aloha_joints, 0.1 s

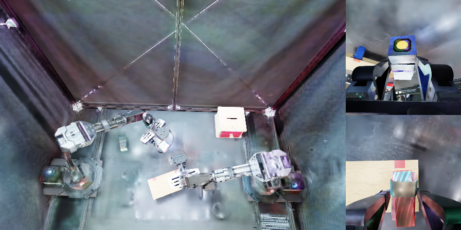R joints 8 14 9 -19 63 86, 1 -40 99, 28 11 -95, 34 -94 0, 38. L joints 37 14 12 -33 61 89, 171 73 113, -33 -37 -87, 79 -62 -3, 37. Camera -226 22 1221, 45 -1 -89, 2 -100 2
[0.650, 0.236, 0.214, -0.571, 1.072, 1.557, 0.58, 0.139, 0.244, 0.160, -0.336, 1.101, 1.507, 0.60]

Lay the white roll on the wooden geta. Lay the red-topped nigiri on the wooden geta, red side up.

[0.653, 0.230, 0.200, -0.579, 1.079, 1.561, 0.41, 0.144, 0.257, 0.159, -0.350, 1.100, 1.515, 0.41]
